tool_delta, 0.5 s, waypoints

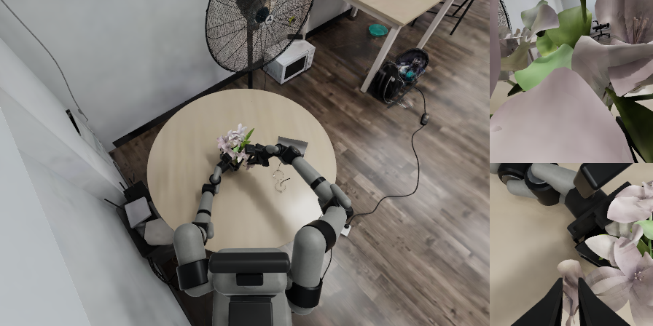R -4 1061 597, -71 70 -3, -11 -6 99, 12. L -55 1128 689, 74 -5 67, 66 23 -71, 69. Camera 1201, -2 87 49, 100 2 0

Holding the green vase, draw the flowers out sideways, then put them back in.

R510503494502508514493 L494502498499498498498
